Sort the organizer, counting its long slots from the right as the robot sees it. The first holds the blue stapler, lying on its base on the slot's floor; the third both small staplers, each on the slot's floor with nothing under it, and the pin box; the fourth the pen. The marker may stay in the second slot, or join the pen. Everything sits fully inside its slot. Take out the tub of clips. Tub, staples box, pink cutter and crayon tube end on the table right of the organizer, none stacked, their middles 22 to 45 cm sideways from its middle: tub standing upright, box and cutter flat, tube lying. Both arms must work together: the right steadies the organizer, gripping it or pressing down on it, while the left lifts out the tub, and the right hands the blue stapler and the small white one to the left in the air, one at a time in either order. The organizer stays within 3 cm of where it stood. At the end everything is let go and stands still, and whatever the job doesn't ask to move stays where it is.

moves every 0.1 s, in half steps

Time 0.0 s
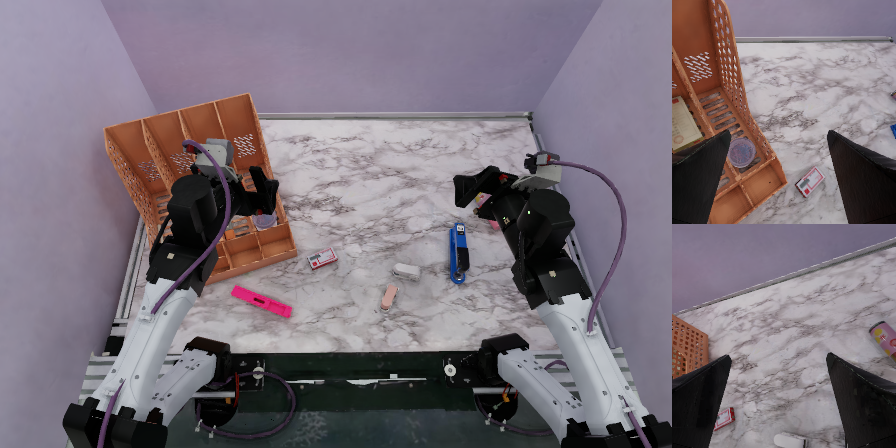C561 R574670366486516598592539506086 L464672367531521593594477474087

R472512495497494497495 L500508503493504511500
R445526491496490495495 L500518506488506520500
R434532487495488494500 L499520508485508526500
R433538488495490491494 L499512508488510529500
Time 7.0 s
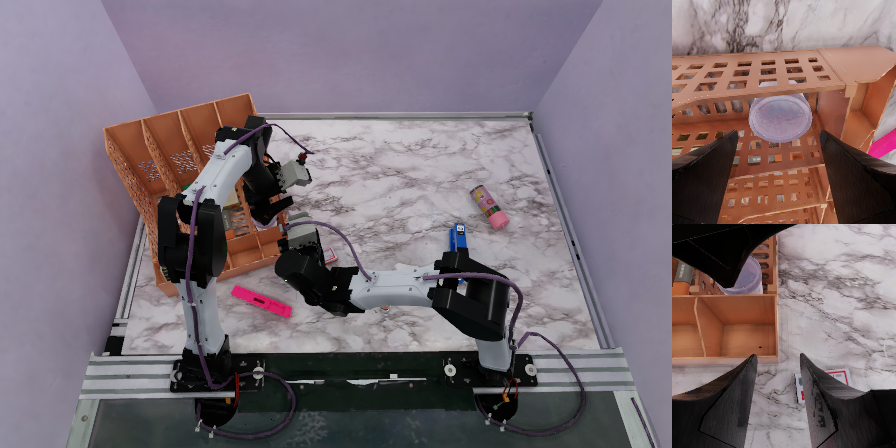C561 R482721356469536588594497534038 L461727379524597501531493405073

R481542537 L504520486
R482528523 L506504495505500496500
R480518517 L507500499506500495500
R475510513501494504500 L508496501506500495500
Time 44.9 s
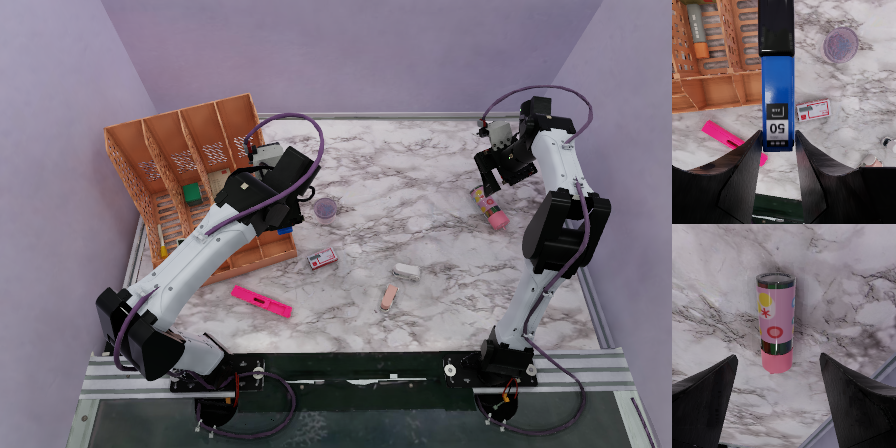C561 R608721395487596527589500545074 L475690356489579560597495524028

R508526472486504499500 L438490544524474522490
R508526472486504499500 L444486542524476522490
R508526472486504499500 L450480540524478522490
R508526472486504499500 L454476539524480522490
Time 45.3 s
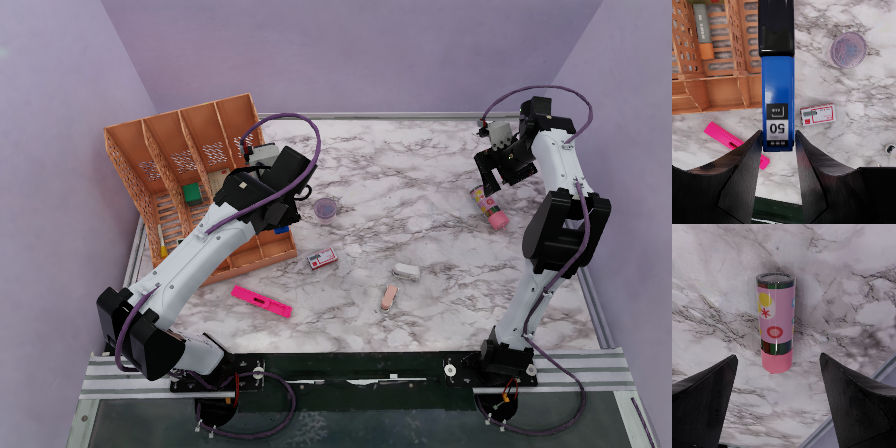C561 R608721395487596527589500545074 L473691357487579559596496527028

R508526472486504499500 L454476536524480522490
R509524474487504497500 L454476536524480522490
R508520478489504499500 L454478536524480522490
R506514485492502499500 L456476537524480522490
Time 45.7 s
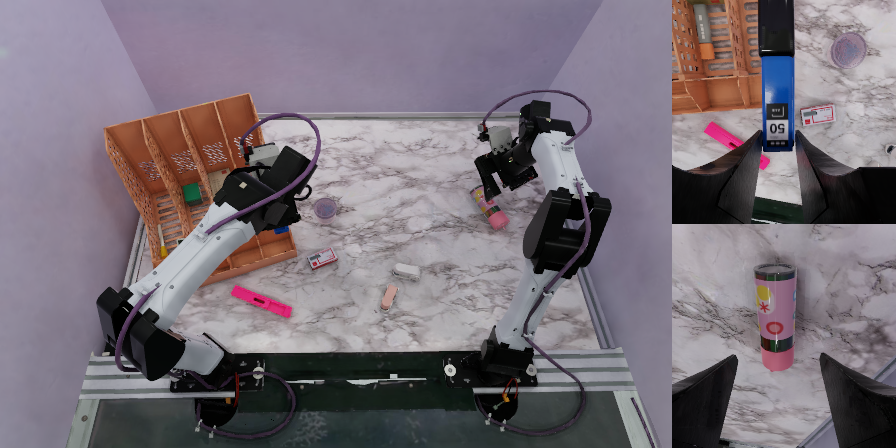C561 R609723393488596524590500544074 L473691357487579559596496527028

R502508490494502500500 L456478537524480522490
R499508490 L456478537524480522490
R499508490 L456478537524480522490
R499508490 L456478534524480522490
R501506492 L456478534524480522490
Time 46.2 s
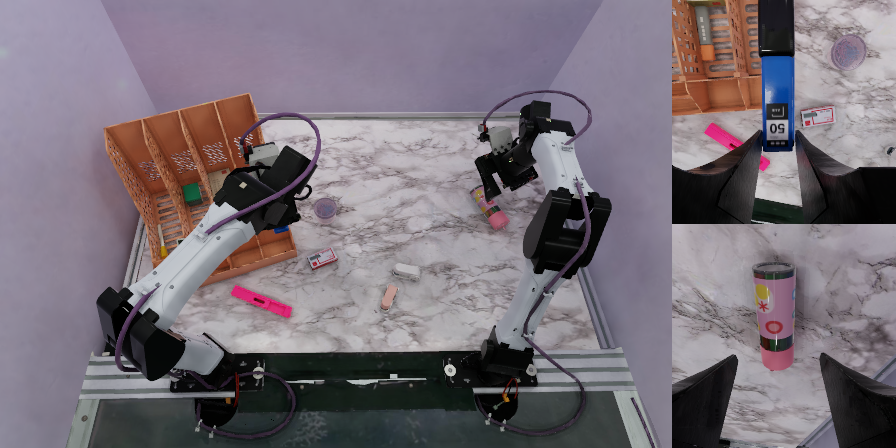C561 R609723393489597523590500543074 L473691357486579560596496527028

R501506492 L457478533522482520490
R499506493 L458480530520482520490
R499506493 L459482529520482520490
R499506493 L458482528520482520490
R499506493 L458482528520484520490
R499506493 L459482529520484520490
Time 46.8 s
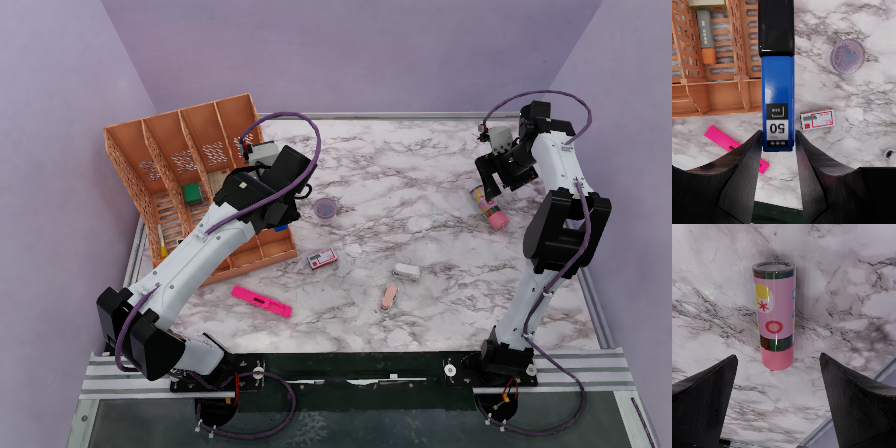C561 R609723393489597523590500543074 L473691358486578561596496528028

R499506493 L458482528520484520490
R499504493 L458482528520482520490
R499502496 L457482526518482521490
L457482526518482521490
L458482525518484521490
L458482525517484520490
R500500500 L500500500500500500490
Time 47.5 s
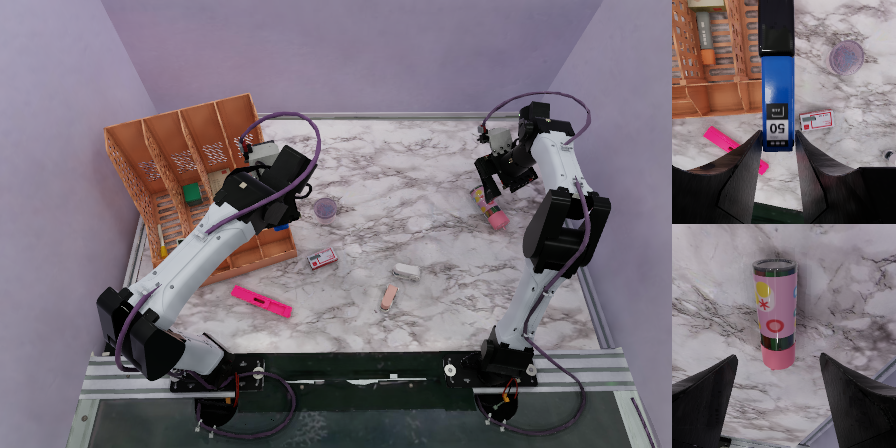C561 R609724392489597522590501543074 L473691358486578561596496528028

hold
hold
L484494509506494508490
L476492512509492511490
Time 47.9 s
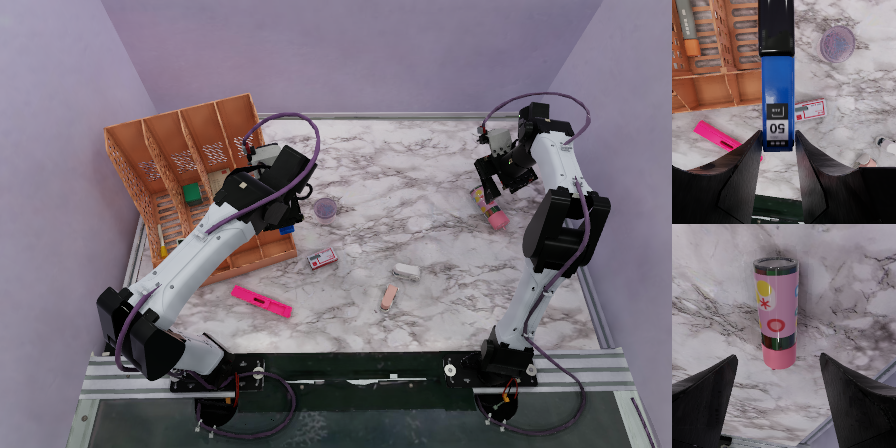C561 R609724392488597521590502543074 L476691357492581559597491525028

R500496503 L475492513509490514490
R500496503 L475492513509490514490
R501496504 L461486519515486518490
R501496504 L449482527519482523490
R501496504 L442478530523478528490
R501496504 L444478529522480526490
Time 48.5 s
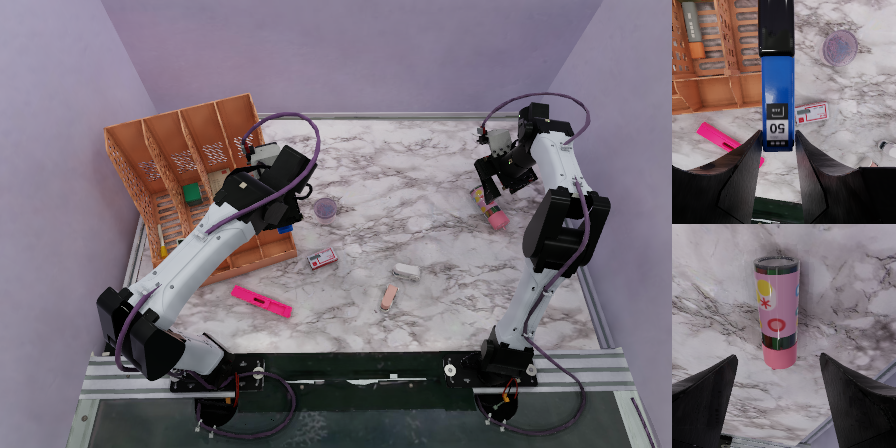C561 R609724392488597520590502543074 L475691357489579560596493526028

R501496504 L444476529523478528490
R501496504 L445476528522480526490
R501496504 L444476529523478528490
R501496504 L444474529523478528490
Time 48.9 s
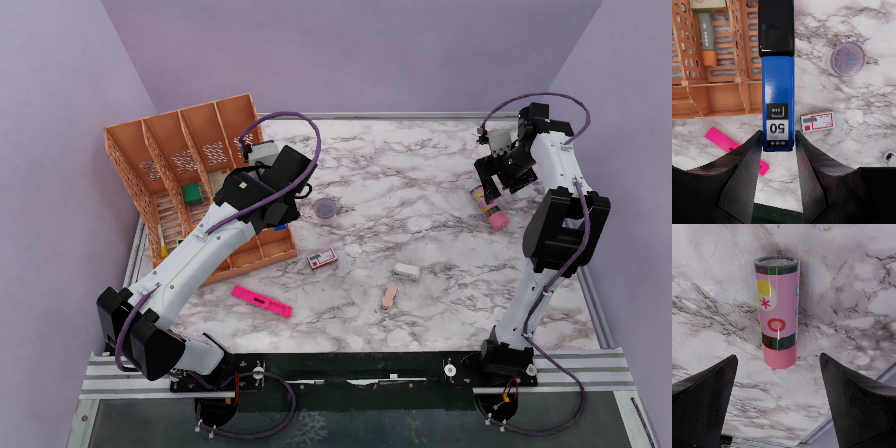C561 R609724392488597520590502543074 L472690358484577562596496529028

R501496504 L442474530523478528490
R501496504 L442474530523478528490
R501496504 L448476528522480526490
R501496504 L452478524519480523490
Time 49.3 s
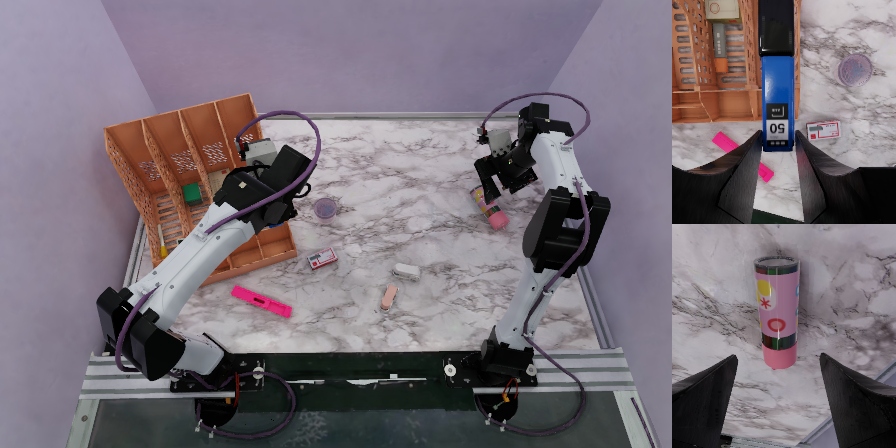C561 R609724392488597520590502543074 L470689359480574564595499531028

R501496504 L457480523518482521490
R501496504 L461480522517484520490
R500498503 L461480522517484520490
L463480521517484520490
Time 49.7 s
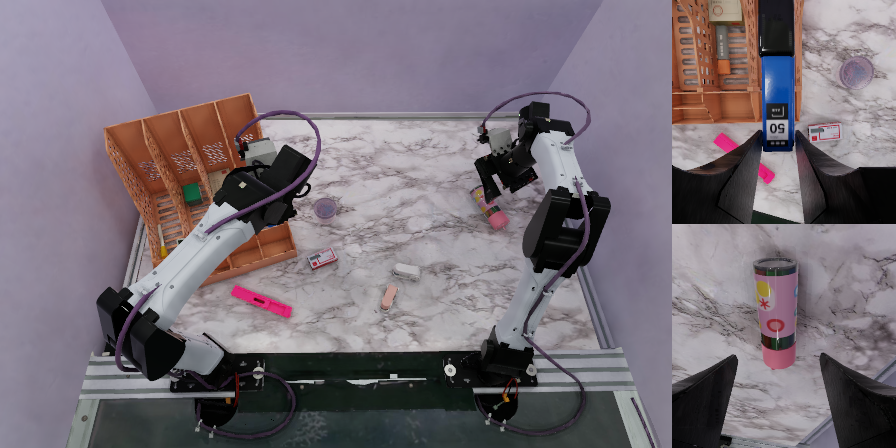C561 R609724392488597521590501543074 L470689360479574564595500532028

L463480521517484520490
L463482521517484520490
L463482521515486518490
L463482521515486518490
L463482521515486518490
L464482520517486517490
L464482520517486517490
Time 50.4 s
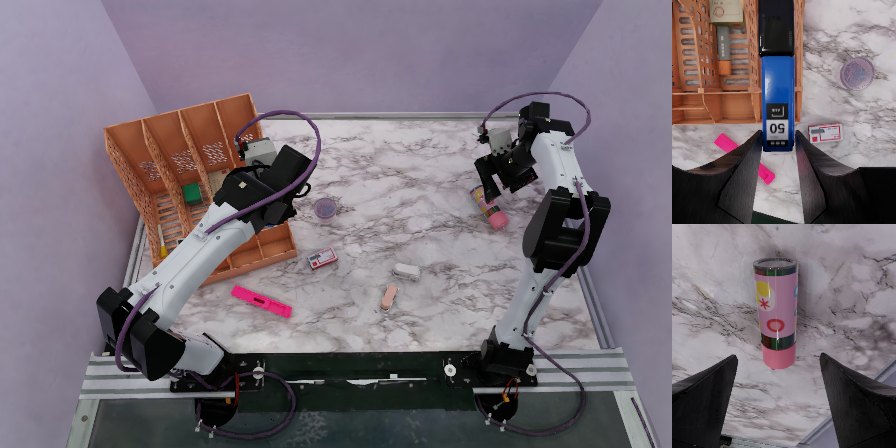C561 R609724392488597521590501543074 L469689360478574564595500532028

L464482520515486518490
L464480520515486518490
L464480520515486518490
L464480520515486518490
L464480520515486518490
L464480520515486518490
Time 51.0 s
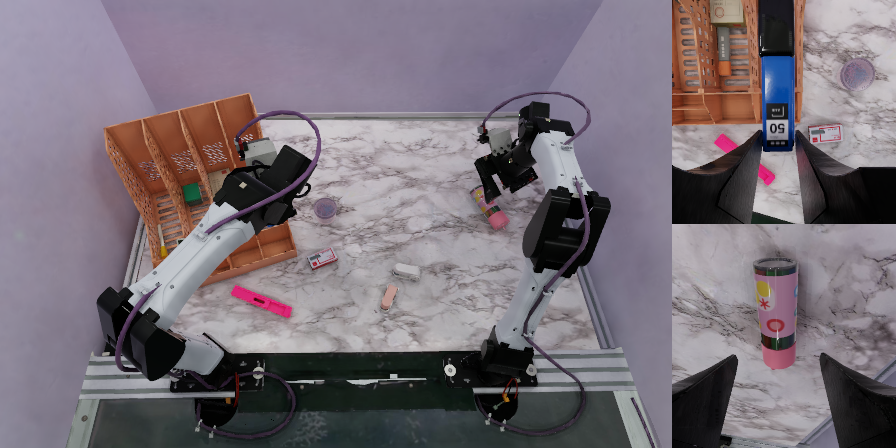C561 R609724392488597521590501543074 L469689360478573564595500532028

L464482520515486518490
L467482517514486517490
L472484516512488514490
L476488512510490512490
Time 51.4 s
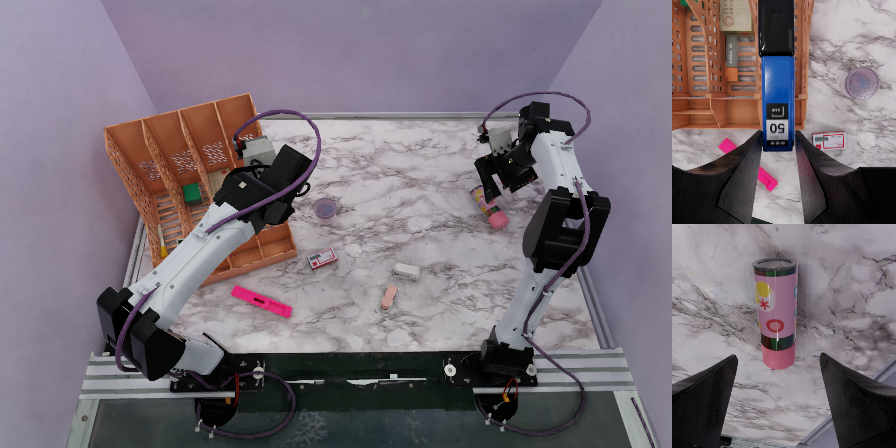C561 R609724392489597521590501543074 L467688361474571566594502535028

L478488511509492511490
L481488511509492511490
L481488511509492511490
L479490510509492511490
L479490510509492511490
L479490510509492511490
L479490510509492511490
L479490510509492511490
L481490508508492509490
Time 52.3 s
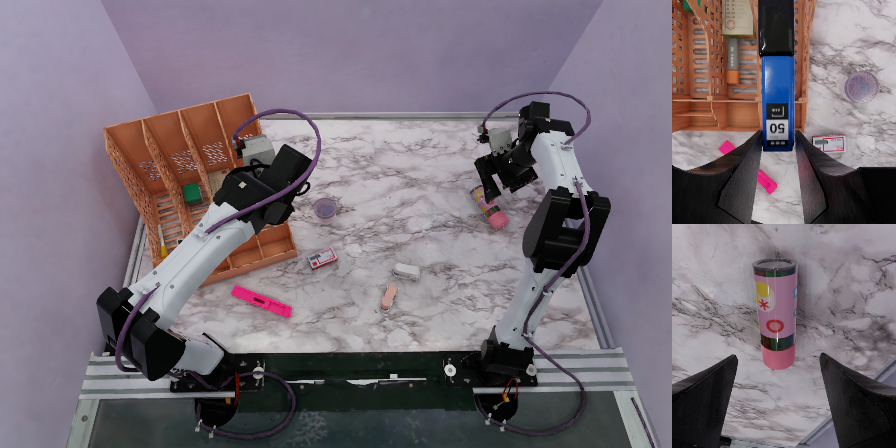C561 R609724392489597521590501543074 L467688362473570566594502535028

L482492507506494510490
L484494506505494509490
L482494507505494509490
L484494506505494509490
L484494506505494509490
L484494506505494509490
L484494506505494509490
L484494506505494509490
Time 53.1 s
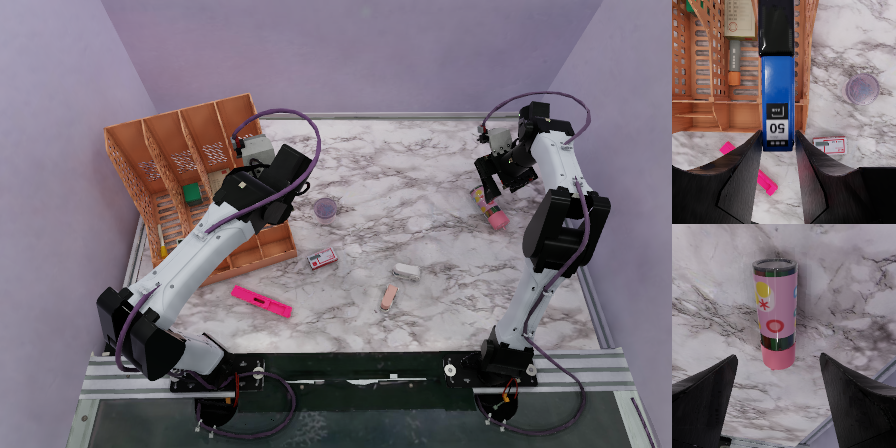C561 R609724392489597521590501543074 L466687362472569567593503536028

L485494504504494507490
L490496503502496506490
L494498502
hold
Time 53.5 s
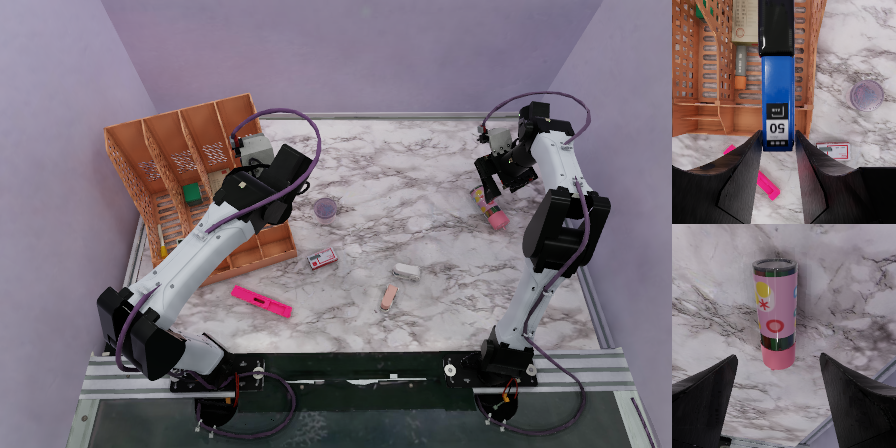C561 R609724392489597521590501543074 L465687362469567567593504538028

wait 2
L497510505494500500490
L496516508490500498490
L498520510488500495490
L505516506489504493490
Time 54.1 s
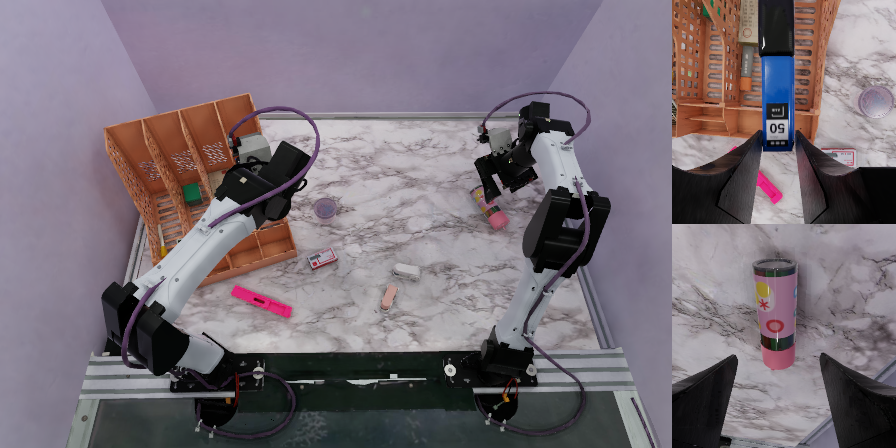C561 R609724392489597521590501543074 L463689364466568564591507541028

L513514503489508491490
L517512501488508489490
L517514504487508488490
L516518507487508488490
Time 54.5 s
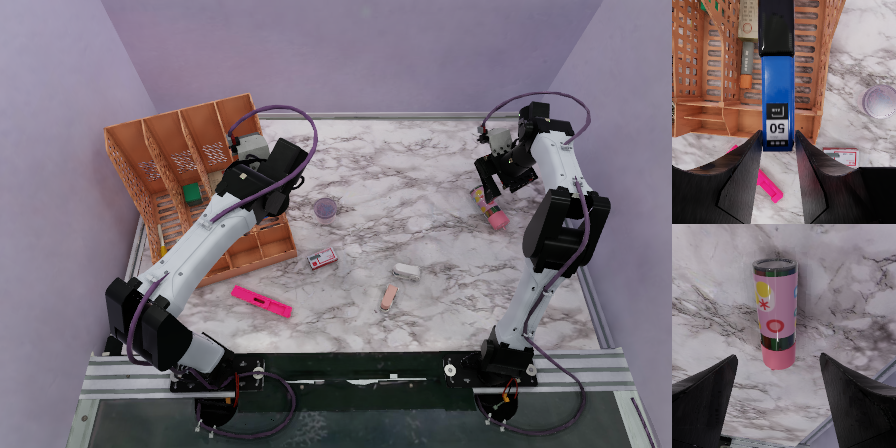C561 R609724392489597521590501543074 L462692365466571561591508541028

L518512506487508488490
L520504502491508489490
L521498500494510490490
L520498496495510491490
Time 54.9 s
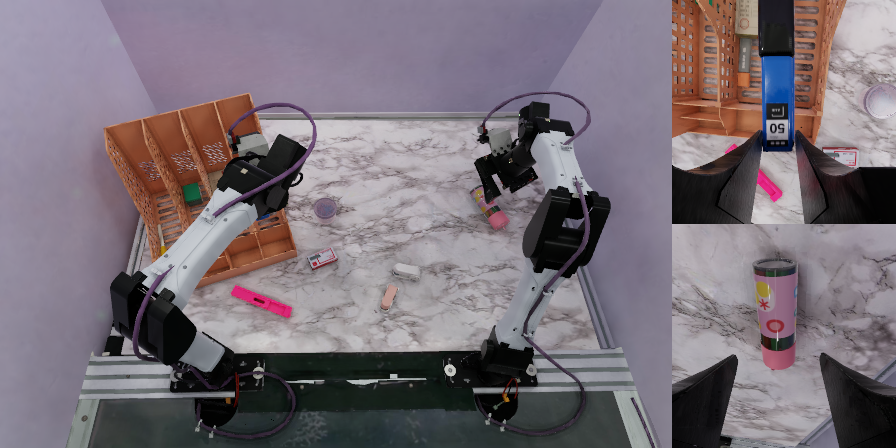C561 R609724392489597521590501543074 L462693366467574559591508541028

L519496495495508491490
L517496496497508490490
L517496496497508490490
L516496494498508491490
L516496494498508491490
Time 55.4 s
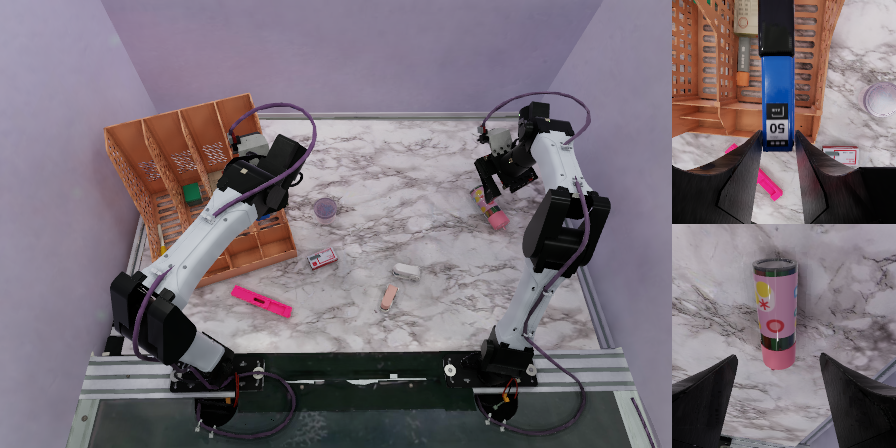C561 R609724392489597521590501543074 L462693366467574559591508540028

L516496494498508491490
L516496494498508491490
L516496494498508491490
L516496494498506491490
L515496496498506491490
L510494497499504493490
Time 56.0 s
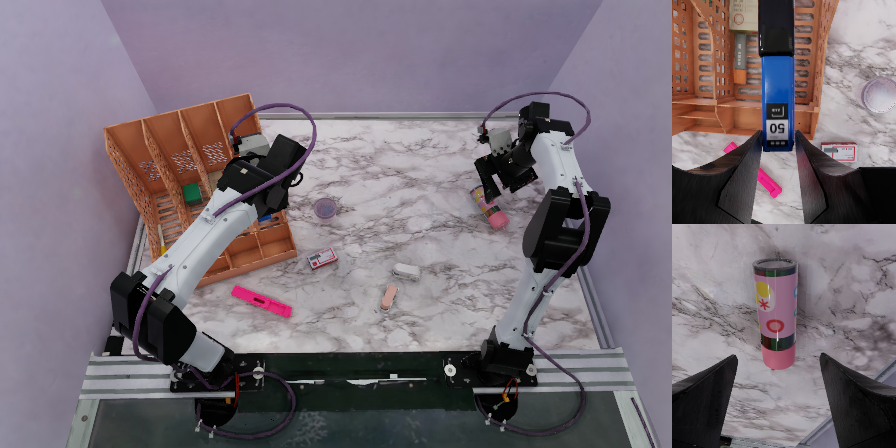C561 R609724392489597521590501543074 L463694366470575559592507539028

L509492498500504494490
L509492498
L507492499
L506492498
L506492498
L506492498
L506492498
L506492498
L504492499
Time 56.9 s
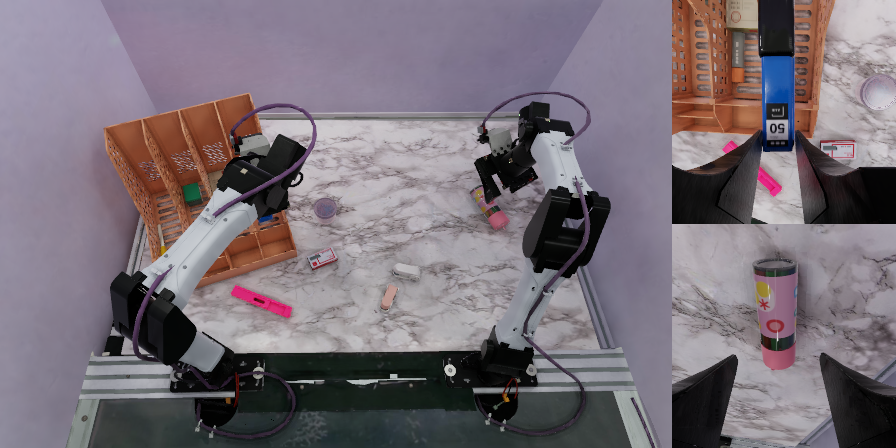C561 R609724392489597521590501543074 L464694365471576558592506538028

L504490499
L503490500
L503490500
L500490500
L504492502502502496490
L507494502
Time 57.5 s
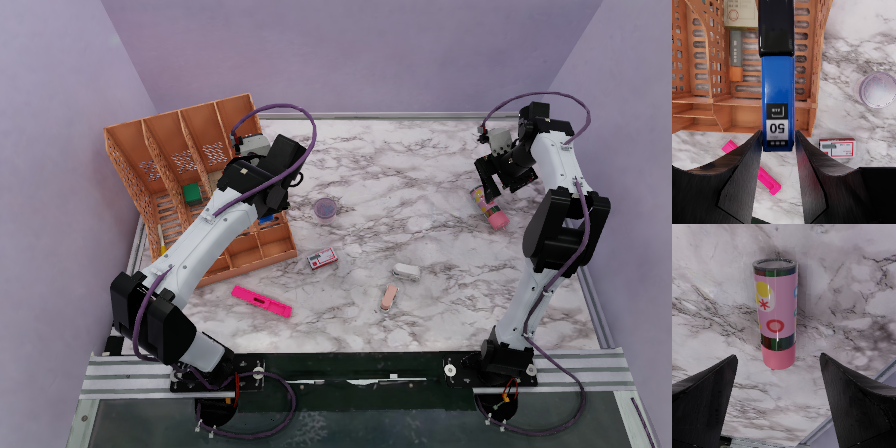C561 R609724392489597521590501543074 L464694365472576558593506537028

L511498504500504494490
L512498505499506493490
L513504510501506492490
L515508511501506492490
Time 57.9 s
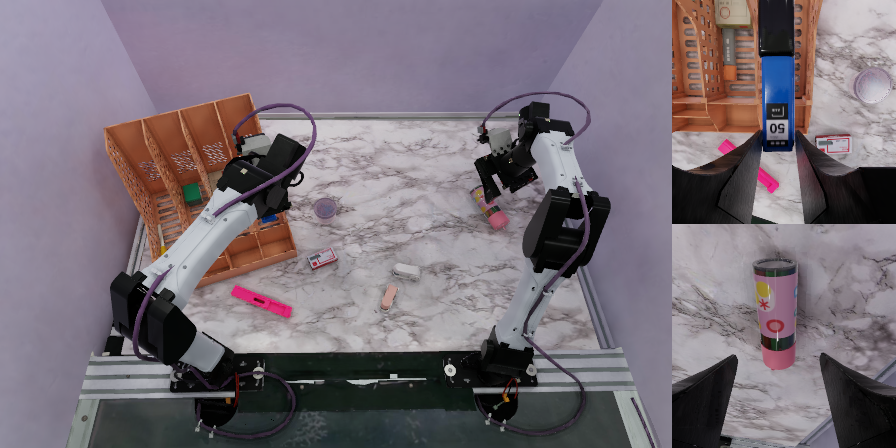C561 R609724392489597521590501543074 L466694366475577558594504535028

L504522530503504495490
L493540545506502498490
L484562558507502502490
L480578564508502504490
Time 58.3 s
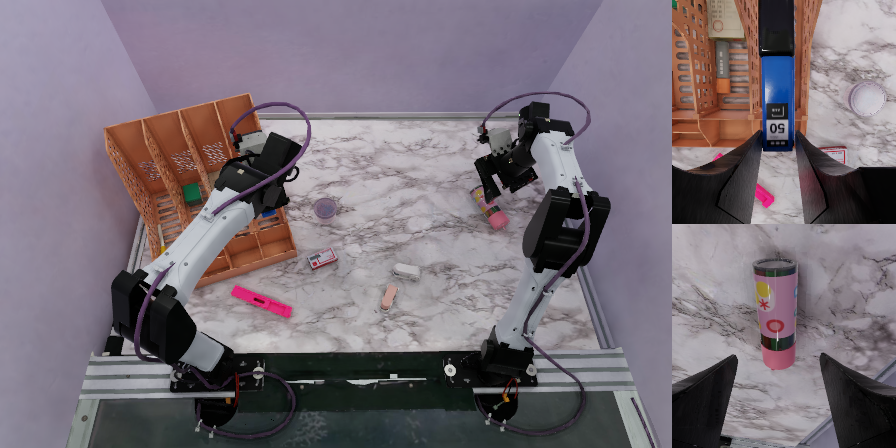C561 R609724392489597521590501543074 L464698371477575561594501535028

L486584564509504505490
L493590566511504504490
L498592559508504504490
L500592552510504502490
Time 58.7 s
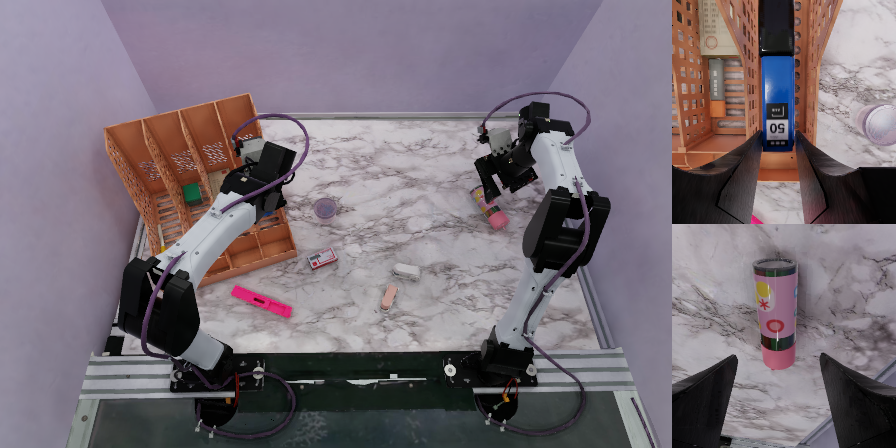C561 R609724392489597521590501543074 L461710378475573564594502534028

L502566537506502500490
L505560527507502499490
L505556522
L504556517
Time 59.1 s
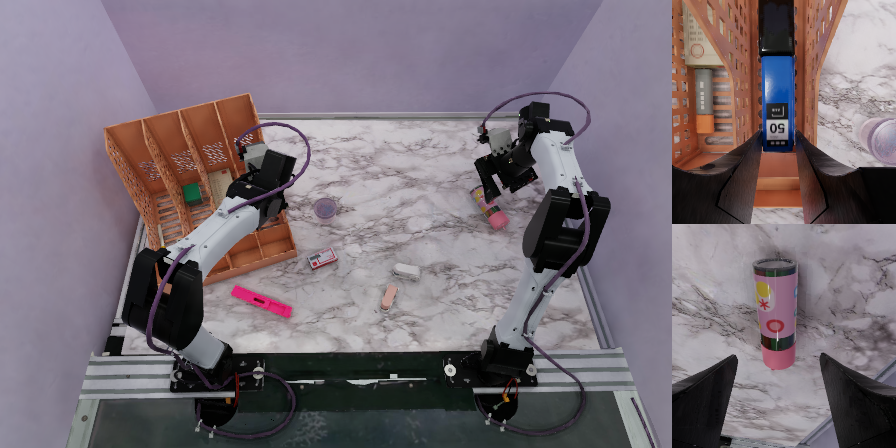C561 R609724392489597521590501543074 L461716381476571567594501534028

L501560510
L501556510
L501550507
L501548507
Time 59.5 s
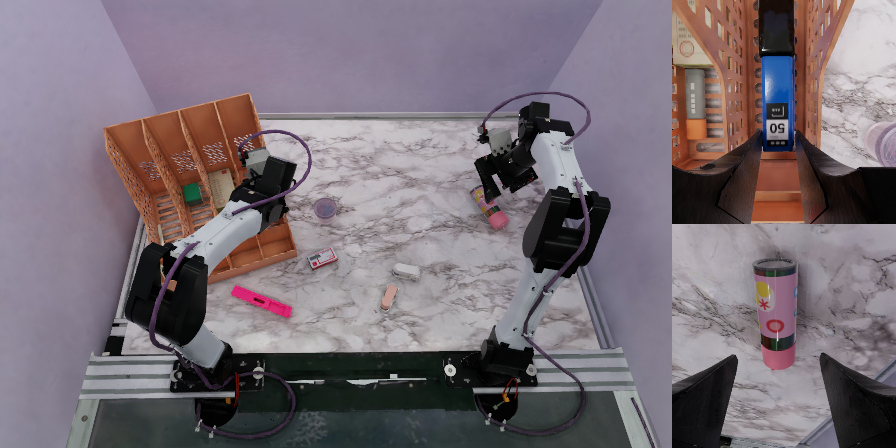C561 R609724392489597521590501543074 L461721382476570567594501534028

L501542504
L500542503
L498542501
L498546501
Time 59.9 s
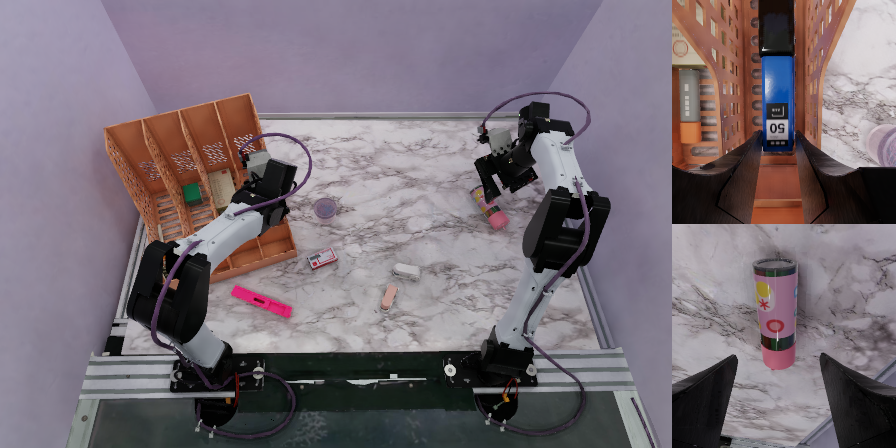C561 R609724392489597521590501543074 L462723382476570568594500534028

L498546501
L499540498
L499534498
L499528498
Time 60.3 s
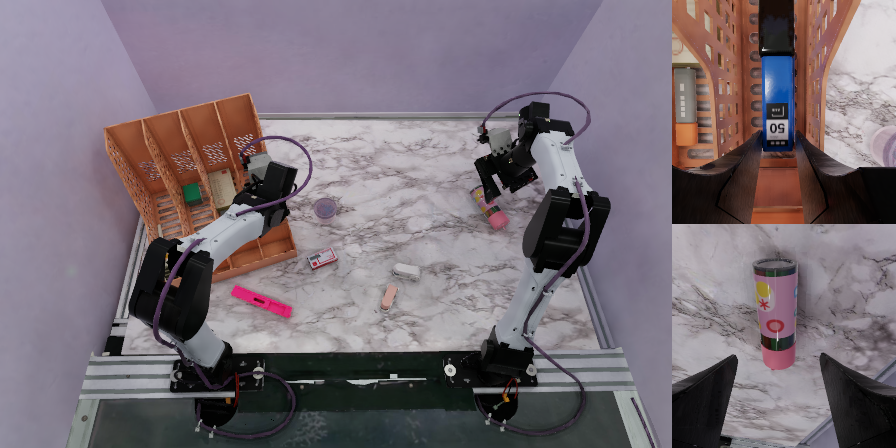C561 R609724392489597521590501543074 L462725382476570567594500534028

L499528498
L499528498
L497528497
L497528497
L497528497
L497528497
L497528497
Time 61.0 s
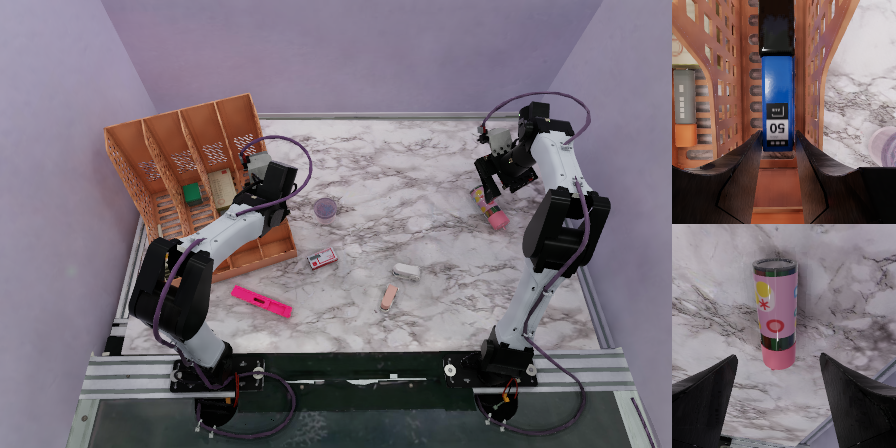C561 R609724392489597521590501543074 L462725383476569568594500534028

L497528497
L497526497
L499520496
L502508499
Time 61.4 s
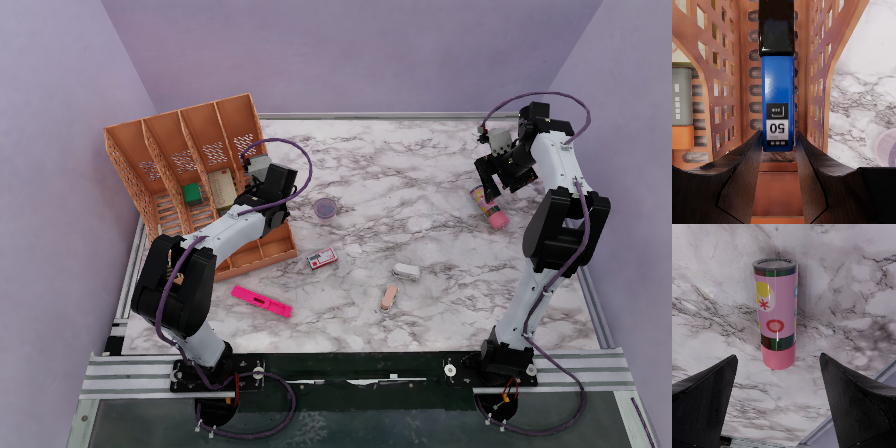C561 R609724392489597521590501543074 L461728383476570567594500534028

L499508496
L500506494
L500506494
L500506494
L500506494
L500506494
L500506494
L500506494
L499506496
L498506494496500501514
L499506496496500501506
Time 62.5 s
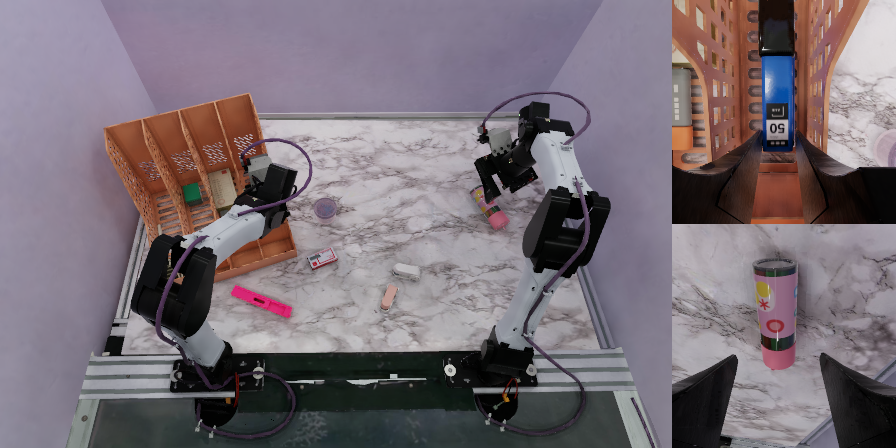C561 R609724392489597521590501543074 L461728383476570567594500534033

L499506496496500501506
L502506496
L500506494
L500504494
L500504494
L500504494
L500504494
L500504494
L500504494
L502480490
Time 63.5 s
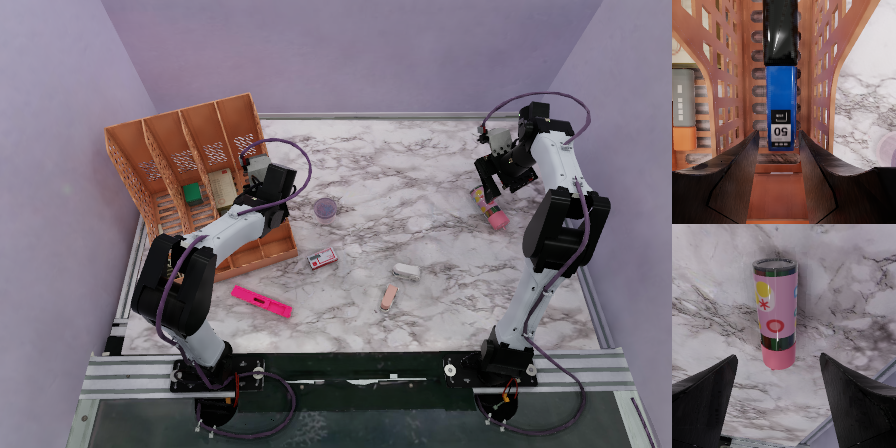C561 R609724392489597521590501543074 L461728383475570567594501534035

L504454486
L506426479
L511400475
L523382452503502497500
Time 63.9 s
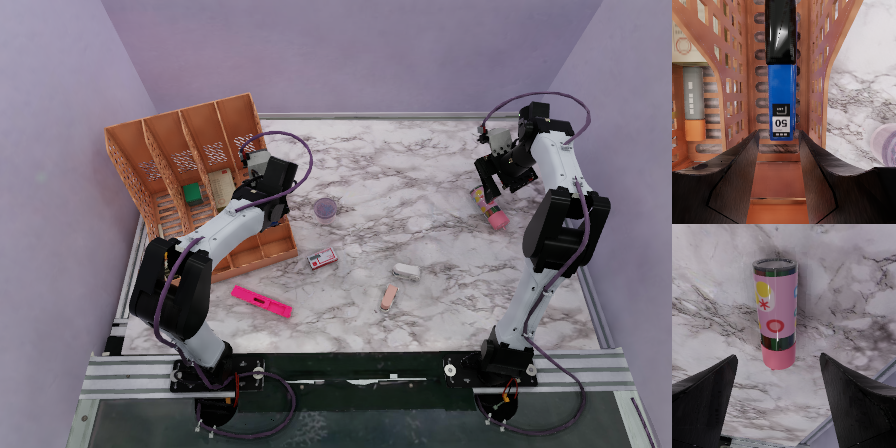C561 R609724392489597521590501543074 L462721382475571565594502534035

L530374430500504497500
L545406420495510497500
L554440421486516499500
L556474424482518500500
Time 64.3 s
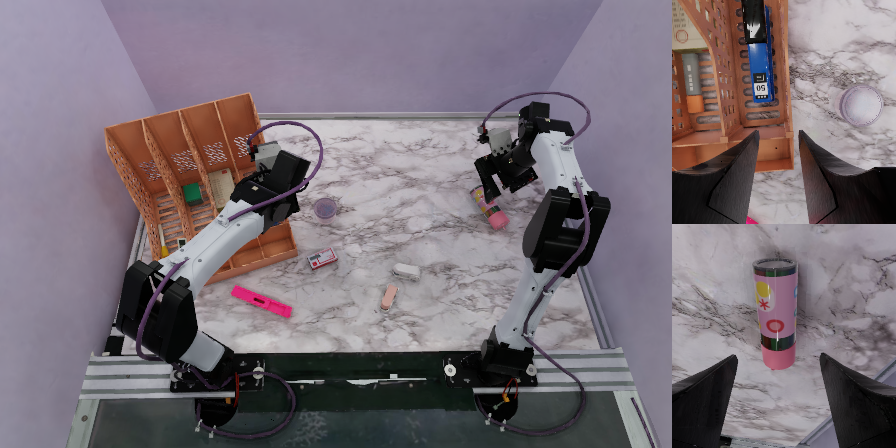C561 R609724392489597521590501543074 L471708373483572567597499526035

L562494427477522501505
L571500432477526498505
L576502439476528497500
L579506442475528498500
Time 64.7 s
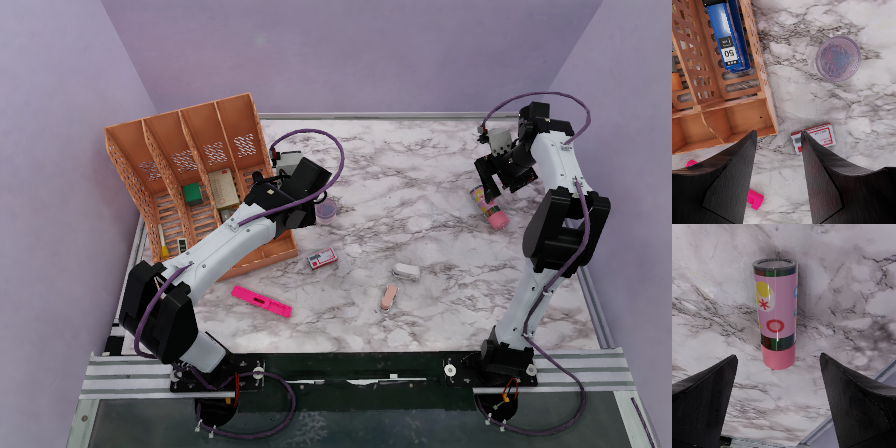C561 R609724392489597521590501543074 L482707365492578562599500512039

L580510440473528499500
L579512439473528499500
L581510437473528499507
L579508436472528500507
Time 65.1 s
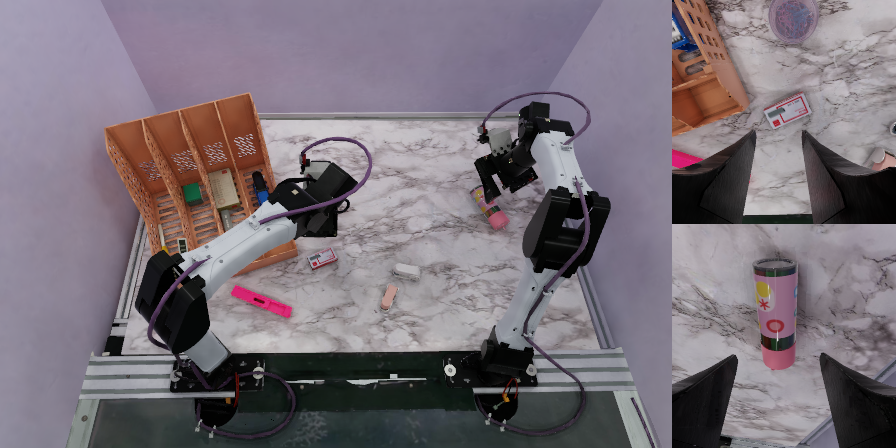C561 R609724392489597521590501543074 L495709358501584554600500497043

L581508437473528502505
L556506448478520502500
L553506448477518504500
L556506445475518505500
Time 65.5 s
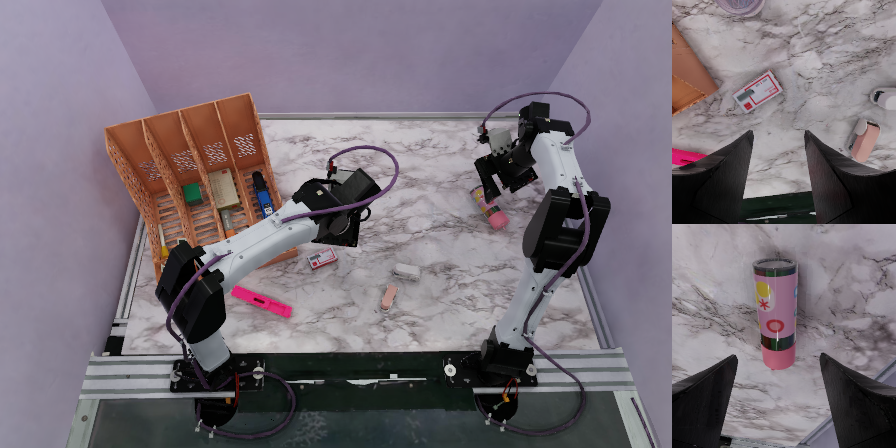C561 R609724392489597521590501543074 L506710353507589545599500486045

L570504441475522505500
L559506445478518505500
L552508441477518506507
L553506442476516509507
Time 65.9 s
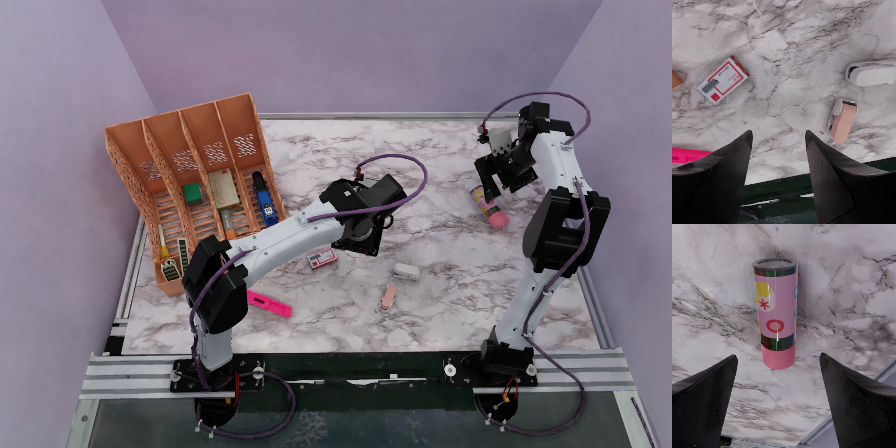C561 R609724392489597521590501543074 L517711347510593536597499476049

L565504440475518511506
L552506443476516509500
L548510439476514512500
L538508439476512515500
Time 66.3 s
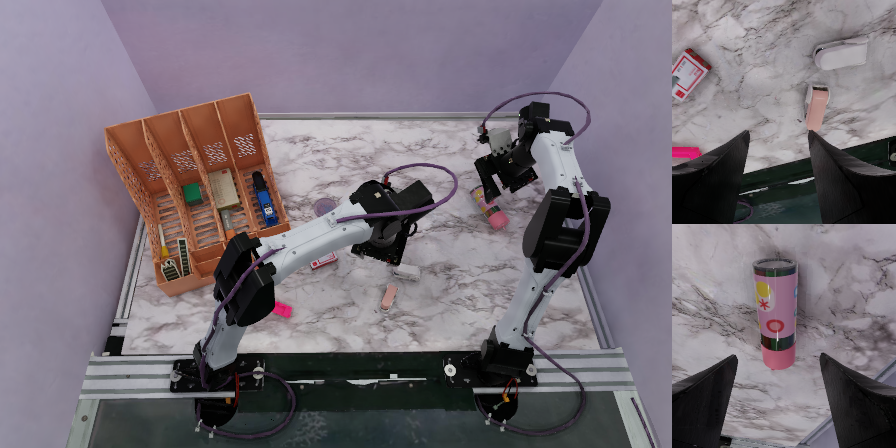C561 R609724392489597521590501543074 L529713342510595528594499467052

L545504444478512514500
L541506442479512512500
L516506450482508513500
L499512462485504513500
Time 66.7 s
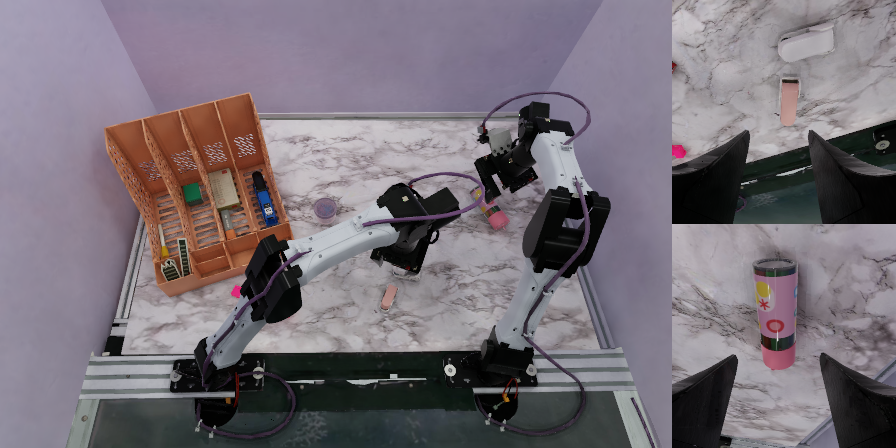C561 R609724392489597521590501543074 L537714337510597521592499461052

L491518471488502510504
L494522477489500509500
L498524478491502508500
L498524478491502508500
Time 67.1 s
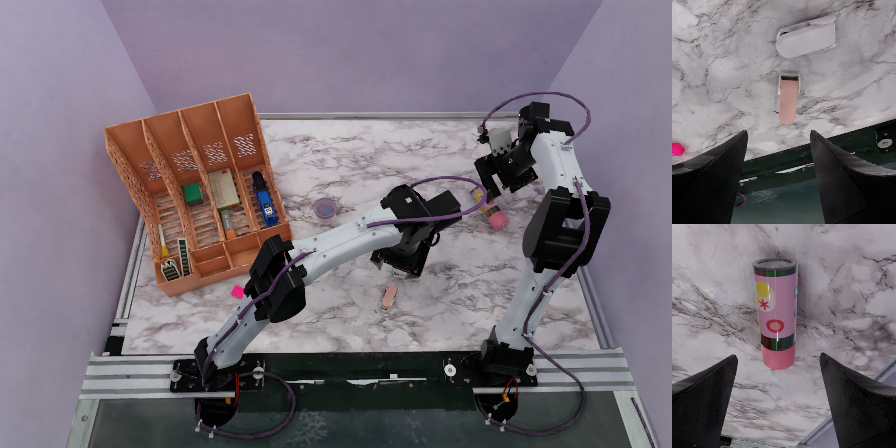C561 R609724392489597521590501543074 L537716336508598519592500461055

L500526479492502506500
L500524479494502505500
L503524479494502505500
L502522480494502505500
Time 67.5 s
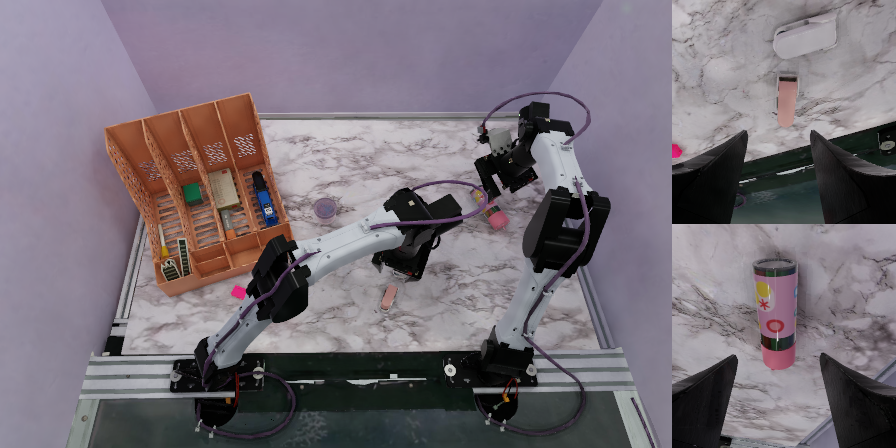C561 R609724392489597521590501543074 L538718335507598517592501461055

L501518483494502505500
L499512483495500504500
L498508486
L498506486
